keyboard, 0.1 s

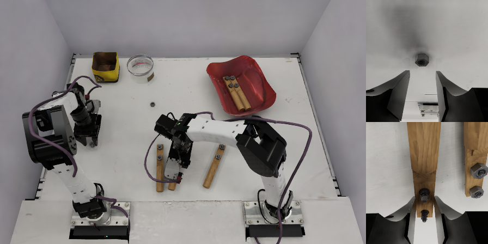R -7 933 390, -11 99 -9, -97 -9 21, 26. L -371 941 436, 0 100 -2, 100 0 -1, 42. Camera 978, 0 87 49, 100 0 0

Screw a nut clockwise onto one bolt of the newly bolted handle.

R> f1 x26
